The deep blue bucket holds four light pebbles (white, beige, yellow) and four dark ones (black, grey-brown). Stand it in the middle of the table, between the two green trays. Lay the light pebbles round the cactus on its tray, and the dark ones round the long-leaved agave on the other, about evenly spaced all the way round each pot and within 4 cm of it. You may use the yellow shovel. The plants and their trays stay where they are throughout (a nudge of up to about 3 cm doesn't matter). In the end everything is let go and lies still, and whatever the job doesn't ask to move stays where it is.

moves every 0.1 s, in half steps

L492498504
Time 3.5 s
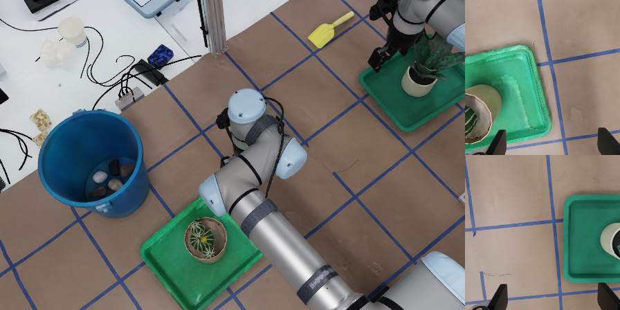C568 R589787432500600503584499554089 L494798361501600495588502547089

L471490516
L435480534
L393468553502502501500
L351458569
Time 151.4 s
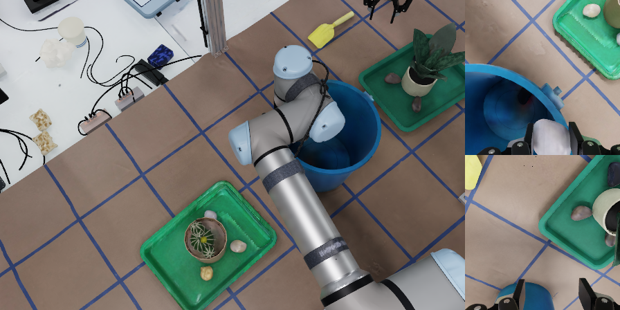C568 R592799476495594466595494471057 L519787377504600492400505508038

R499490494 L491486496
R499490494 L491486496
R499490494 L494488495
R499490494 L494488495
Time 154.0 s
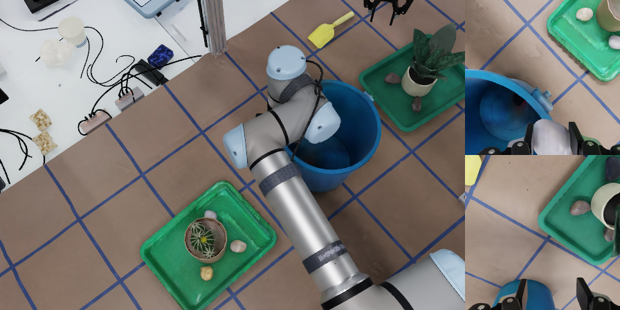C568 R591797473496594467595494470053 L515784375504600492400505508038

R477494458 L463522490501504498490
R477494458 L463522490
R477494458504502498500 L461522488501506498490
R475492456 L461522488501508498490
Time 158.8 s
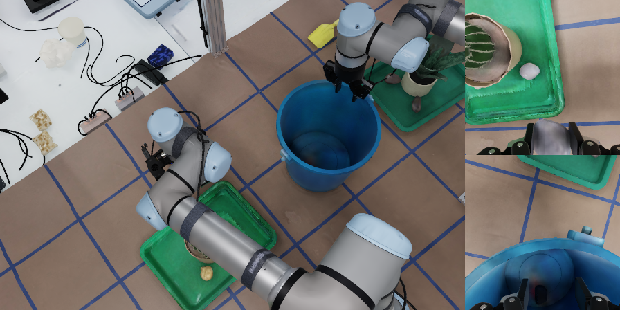C568 R560795412512599497578489439050 L459813360514599497448510585038

R480534467507506498500 L464524488504522495490
R480536467507506498500 L462524487502522497490
R480536470507506498500 L462524487502522497490
R480538470505506496500 L462526487504520498490
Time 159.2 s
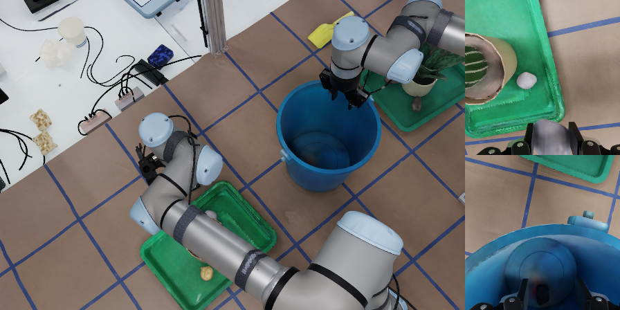C568 R558799408513599500577490437050 L455815359515599497456510589038

R482538471505506496500 L464526485505520496490
R482540471505506496500 L464526485505520496490
R482540474505506496500 L465526484505522496490
R482542474505504496500 L465526484505522496490
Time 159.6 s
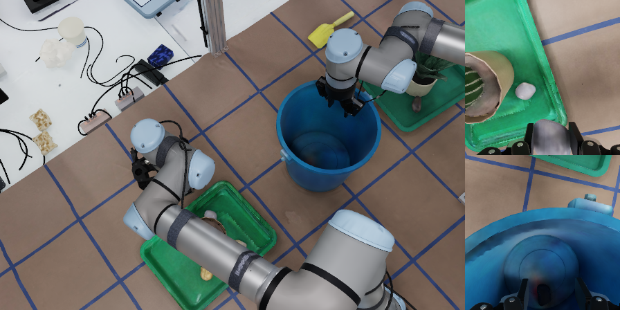C568 R556803405514599502575491434050 L451818357516599497464508593038

R482542474 L466526482505522496490
R482542474 L467526480505522496490
R482542474503502500500 L467528480505520496490
R484544475 L468528479505520496490
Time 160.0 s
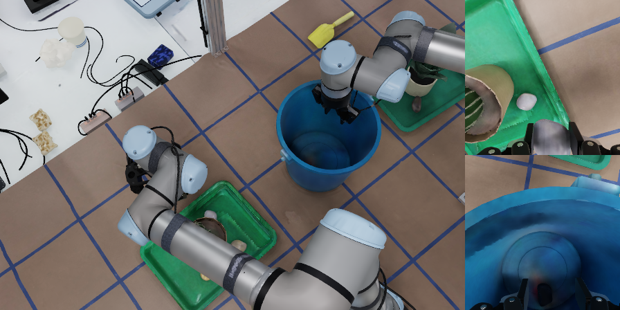C568 R554808402515599503574491434050 L446821355517599498472507596038

R484544475 L470530477505520496490
R482544477 L472530477504522495490
R482544477 L474532475504522495490
R482544477 L476532475504522495490
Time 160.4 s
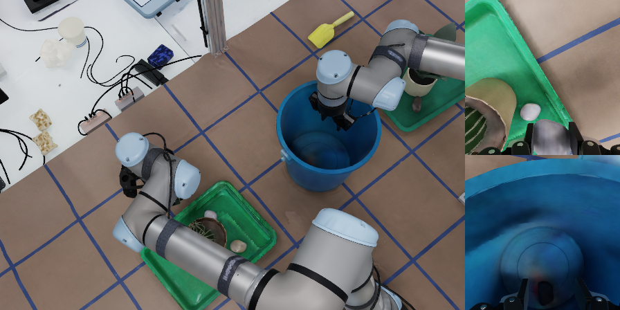C568 R553812400515599504574491433050 L443823352518598498480505598038

R484544478 L478532473505520496490
R485544476 L479534472505520496490
R485544476 L482534471504520498490
R484544475 L482534471504518498490
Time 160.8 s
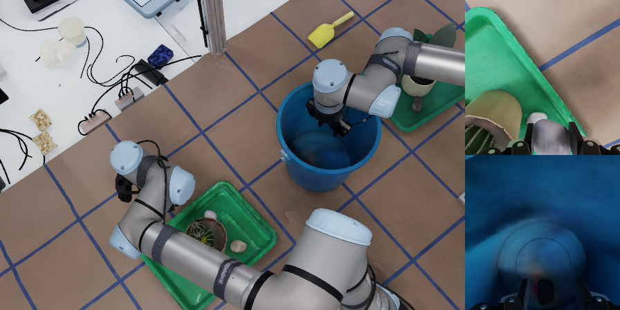C568 R551817397515599504574491433050 L440827349519598499489503599038

R484544475 L484534471504518498490
R484546475 L486536469504516498490
R484546475 L487536468502516497490
R484546475 L488536469502514497490
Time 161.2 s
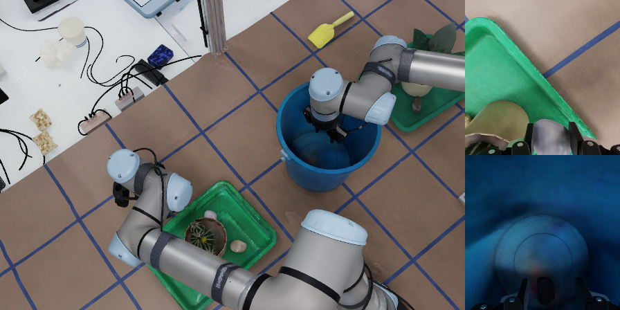C568 R549822395515599504574492433050 L438830346519598499496502600038

R484544475 L490536467502512497490
R484544475 L491536468502512497490
R484544475 L492536467502510497490
R484546475 L492538467501508498490
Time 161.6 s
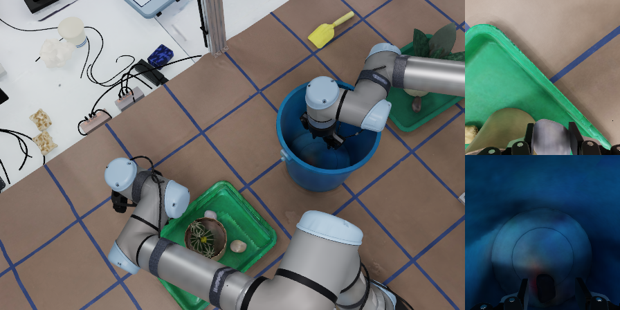C568 R547828392515599504574492433050 L437834342520598499502501600038

R484546475 L495538466501508498490
R484546475 L495538466501506498490
R484546475 L497538468
R485546476 L498538466
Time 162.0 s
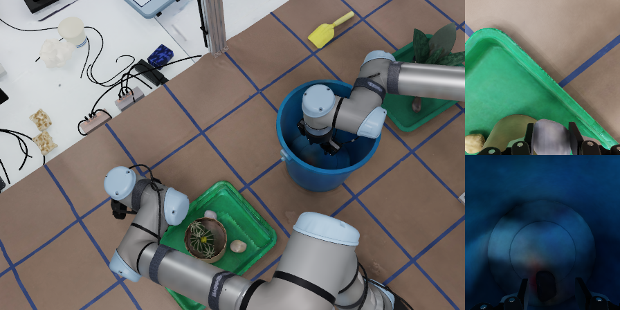C568 R546833389515599504574492433050 L436838338520598499504500600038

R485546476 L500538467
R485546476 L500538467
R487546478 L500538467
R486548479 L500538467
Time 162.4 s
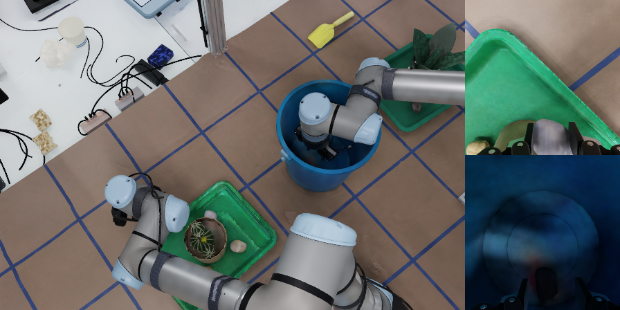C568 R544838387515599504574492433050 L436842334520598499505500600038

R486548479 L500538470
R487546480 L502538471
R490538483 L502532477
R491536486 L503530480
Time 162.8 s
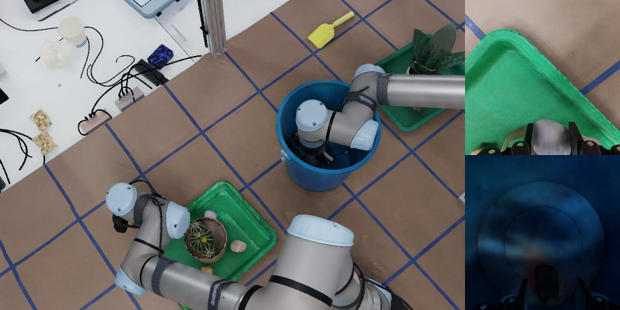C568 R543843385515599504574492433050 L436846331520598499505500600038

R492534487 L503528480
R492532487 L503528482
R492532487 L503528482
R494530488 L505528484
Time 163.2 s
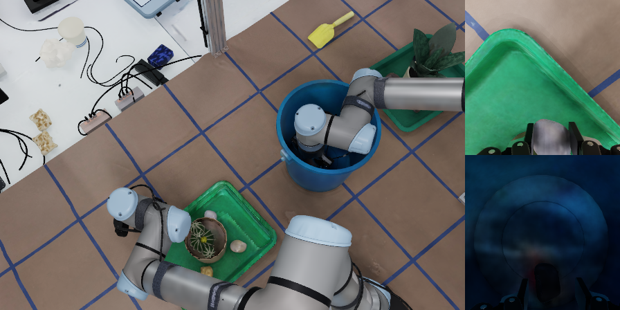C568 R542846384515599504574492433050 L436849329520598499505500600038

R493528490 L504526485
R494528491 L504524485
R496522492 L503520490
R496520492 L503518490
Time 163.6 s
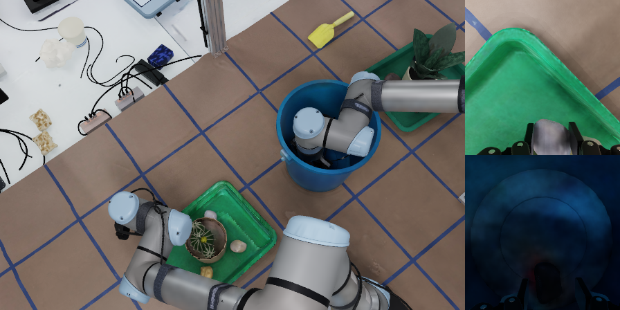C568 R542849383515599504574492433050 L436851327520598499505500600038

R498518493 L503518492
R498518493 L503518492
R498518493 L503518492
R498518493 L503516492
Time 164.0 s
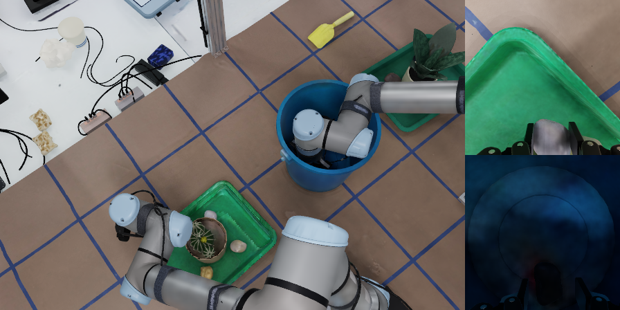C568 R542851383515599504574492433050 L436852327520598499505500600038

R496516495 L503516492
R496516495 L505514494
R496514495 L504514495
R498512496 L504512495
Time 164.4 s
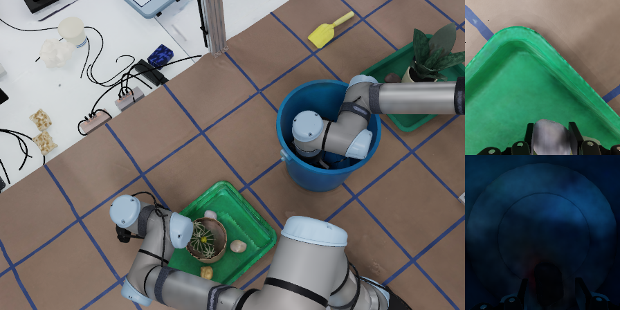C568 R541852383515599504574492433050 L436854326520598499505500600038

R499512494 L502512497
R499512494 L502512497
R499512494 L502512497
R498512496 L502512497
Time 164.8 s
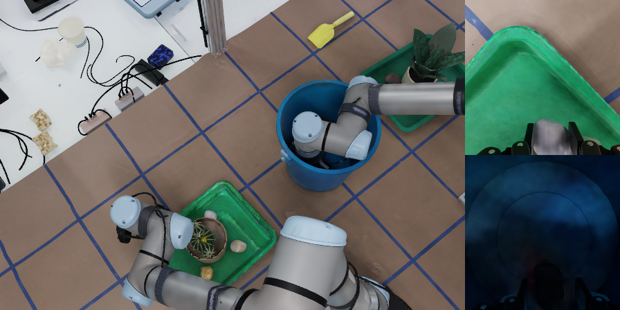C568 R541853383515599504574492433050 L437854326520598499505500600038

R498512496 L505514496
R498512496 L505514496
R498512496 L505514496
R498512496 L502512497
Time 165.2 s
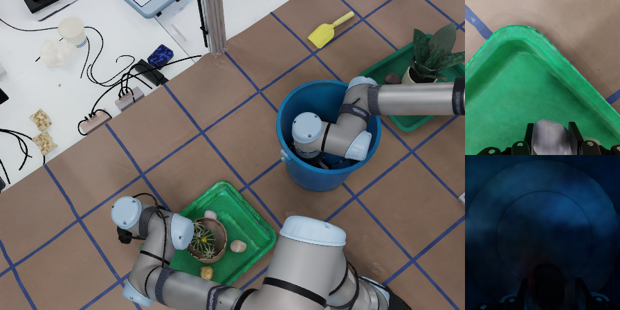C568 R541854383515599504574492433050 L437855326520598499505500600038

R498512496 L502512497
R498512496 L502510497
R499510494 L502510497
R499508494 L502508497
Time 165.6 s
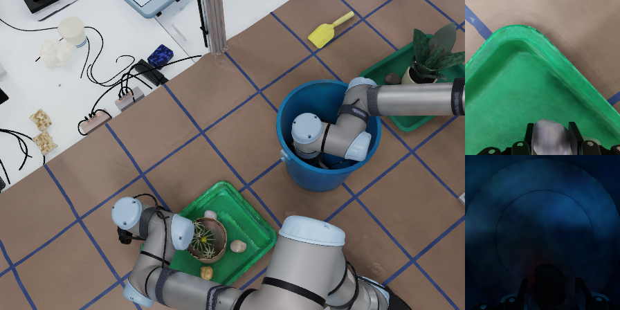C568 R541855383515599504574492433050 L437856326520598499505500600038

R499506494 L504506498
R498504496 L504506498
R498504496 L503506500
R498504496 L501504498
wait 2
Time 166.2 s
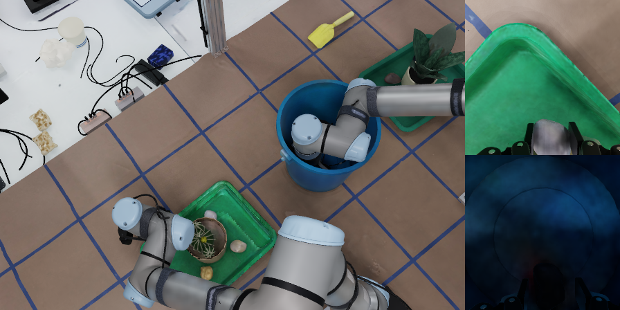C568 R541855382515599504574491433050 L437857325521598499505500600038

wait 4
R500502503500502500500 L503502500
R499506504502504501500 L503506500500502500490
R499512504 L503512500
R499518504 L503516500
R500522503501504498500 L503518500
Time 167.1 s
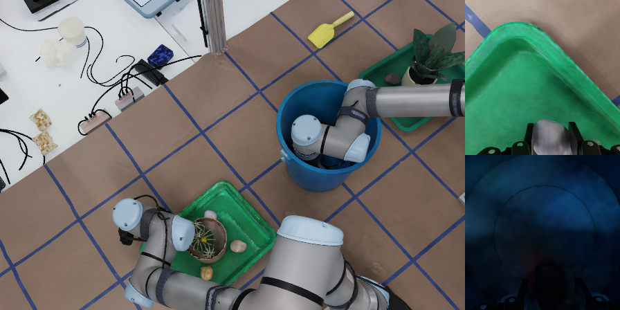C568 R541857382514599504573492432050 L437858325521598499505500600038

R502524504 L503518500
R503524502 L503518500
R503522502 L503518500
R503518502 L503516500
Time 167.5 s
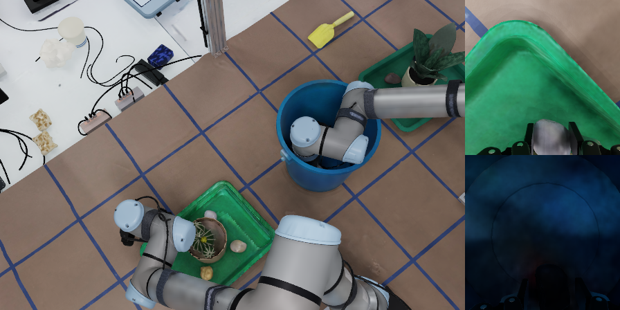C568 R540859382515599504572492431050 L438860325521598499506500600038

R503518502 L503514500
R503514502 L502512501
R503514502 L502510501
R503510502 L502506501
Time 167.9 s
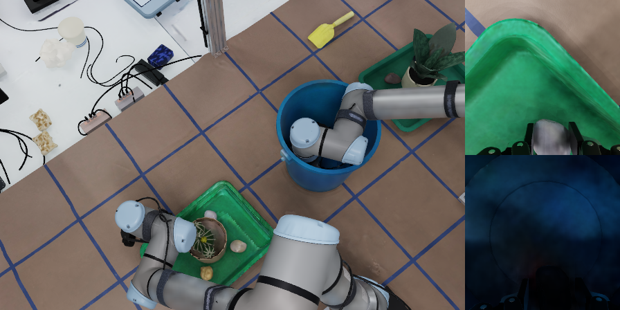C568 R540861382515599504572492431050 L438862325521598499506500600038

R503508502 L502504501
R503504502500500500460 L502502501500502500520
R503504502500500500460 L500502500500502500520
R503502502500500500460 L500500500500502500520
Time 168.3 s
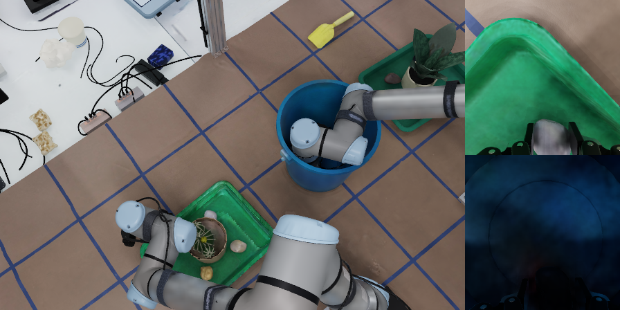C568 R541861382515599504572492431045 L438862325521598499506500600040

L500500500500500500520
R502500501500500500461 L499500502500500500515
R502500501500500500465
R502500501500500500465
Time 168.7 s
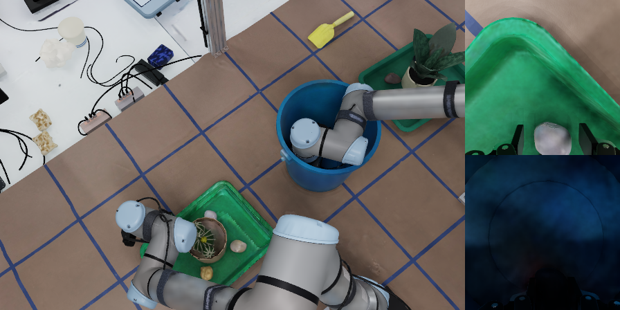C568 R541862382515599504572492431036 L438862325521598499506500600058

R502500501500500500465
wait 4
R502488501 L500496500
R502476501 L500492500
R505466504 L498486499
R505454504 L497482500
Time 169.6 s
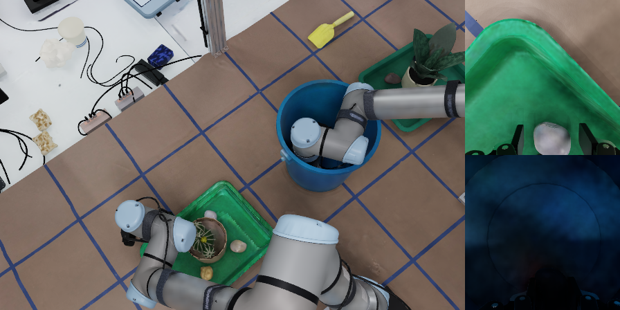C568 R541860382515599504572491431036 L438862325521598499506500600058

R504446505 L496478499
R505444506 L496476499
R505452506 L496480499
R507452508 L496480499
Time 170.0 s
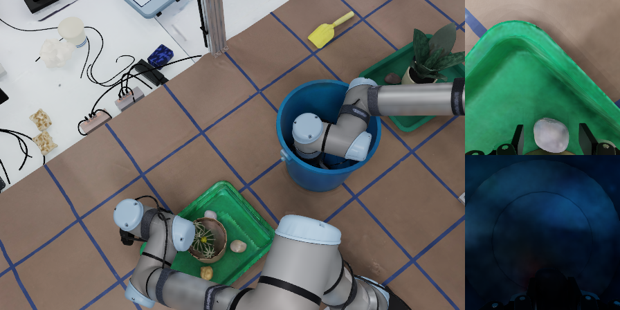C568 R542855383515599504572491431036 L438859325521598499506500600058

R507452508 L496478499
R508450509 L496478499
R510448510 L493476500
R512446511 L493476500
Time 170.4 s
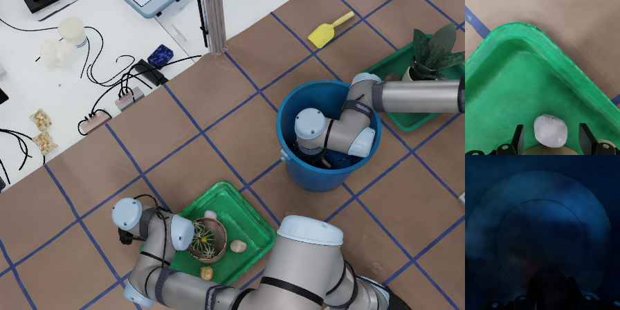C568 R543851384515599504572491431036 L437857325521598499506500600058

R512444511 L493476500
R510448510 L494476498
R523420520 L491456498
R534392528 L488436499
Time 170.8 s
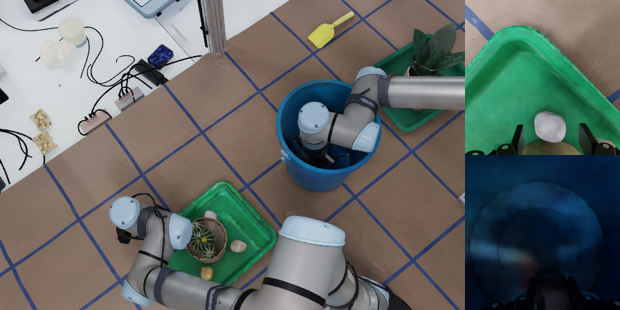C568 R545845385515599504572491431036 L437855325521598499506500600058

R548366539499500504490 L483414500
R559348544 L480396500
R566340549500500507490 L480384500
R552374537 L484408498
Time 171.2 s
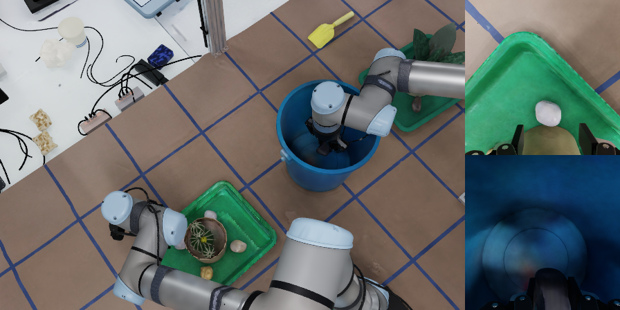C568 R552828391514599503572492431036 L434843326521598499506500600058

R556374539500500507490 L484404498
R560372540 L484402498
R566362545498500506490 L484392498
R576352549498500506490 L484386498
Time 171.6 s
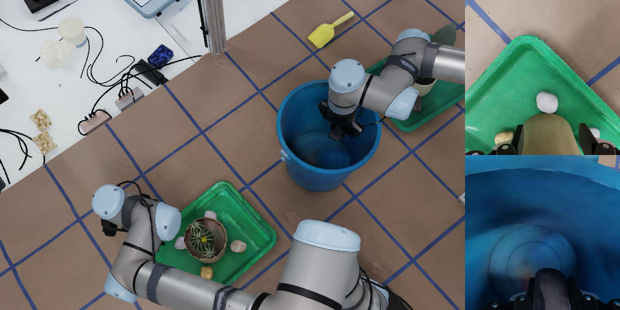C568 R559813396512599503572494431036 L433831326521598499506500600058

R582348551498500506490 L484386498
R566382539 L488414499
R553408530 L491434498
R542432521 L494454498
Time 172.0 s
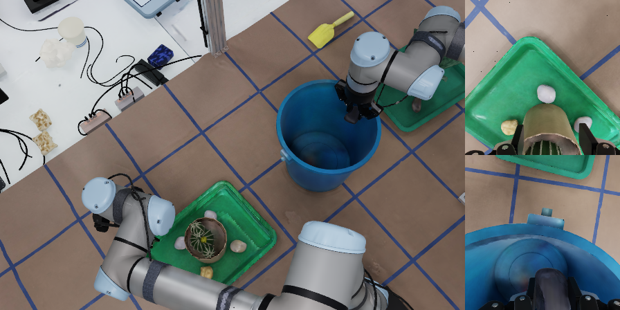C568 R567798401510599503572494431036 L431820326521598499506500600058

R534446518 L497464498
R531454516499500504490 L497470498
R529458514 L497474498
R526462512 L497476498
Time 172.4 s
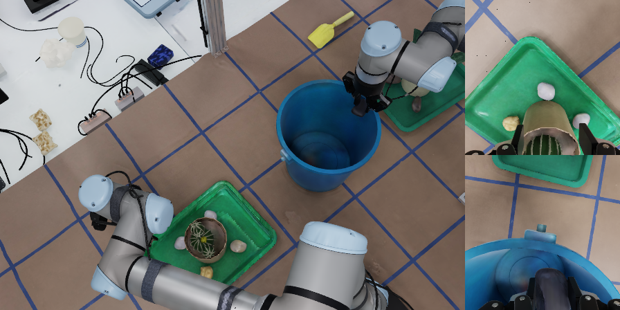C568 R571793403509600502572495431036 L431817326521598499506500600058

R524464511 L497478498
R521470508 L497482498
R518472509 L497482498
R517474508 L497484498
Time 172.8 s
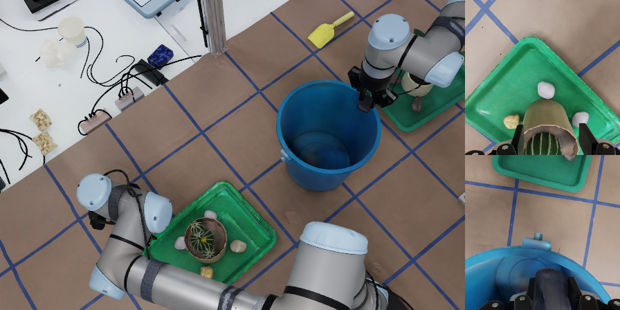C568 R574790405509600502572495431036 L431815326521598499506500600058

R515476506 L497484498
R515478506 L498486499
R514478505 L498486499
R514480505 L498488499
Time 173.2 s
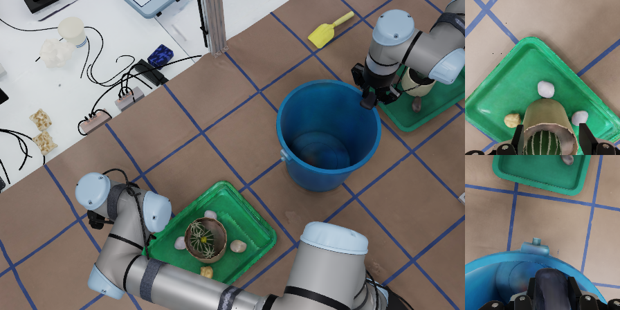C568 R575788406509600502572495431036 L430814326521598499506500600058

R512480504 L498488499
R512482504 L498488499
R509482504 L498490499
R508484503 L500490497
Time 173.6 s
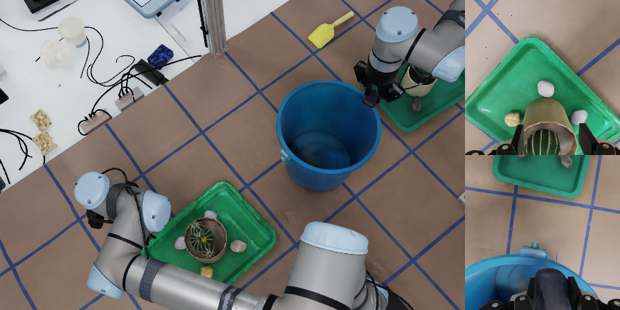C568 R577787407509600502572495431036 L430813326521598499506500600058

R508484503 L500492497
R506486502 L500492497
R506486502 L498492499
R507488500 L498492499
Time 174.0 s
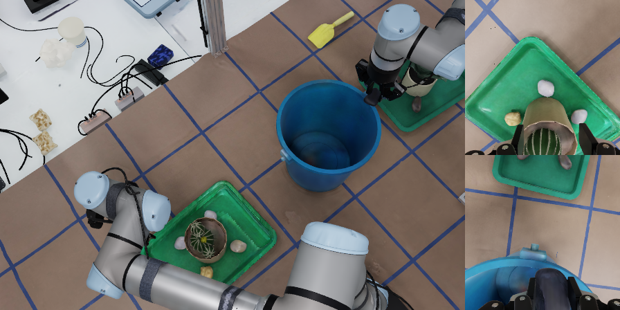C568 R577786407509600502572495431036 L430812326521598499506500600058

R507488500 L498492499
R507488500 L498494499
R507488500 L500494497
R506488502 L500494497
